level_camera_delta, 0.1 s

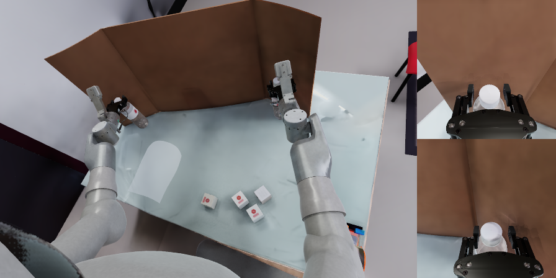R 45 706 581, -6 34 94, 100 0 7, 48. L -644 707 656, -24 35 91, 96 -1 26, 49. Camera 919, -26 84 47, 95 30 0

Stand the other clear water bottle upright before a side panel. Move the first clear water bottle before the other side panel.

R500500500500500500502 L500500500500500500502
